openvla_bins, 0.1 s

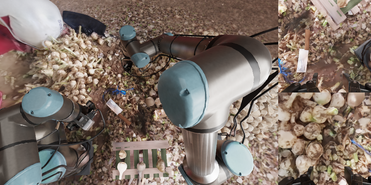R -44 -167 875, 3 34 94, -57 78 -26, 64. L -240 122 617, 2 33 94, -59 77 -25, 53. Camera 893, -2 -33 -94

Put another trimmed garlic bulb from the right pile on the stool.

133 122 136 128 131 135 185 128 128 128 128 128 128 153
